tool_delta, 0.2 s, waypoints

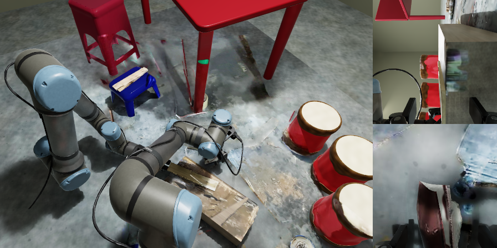R 133 1006 543, 0 100 1, 60 0 -80, 88. L -76 935 449, 91 0 -42, 0 100 -1, 68. Camera 1034, 0 81 59, 100 0 0

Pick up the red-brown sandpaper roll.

R500500505500500500500 L500500500500500500499
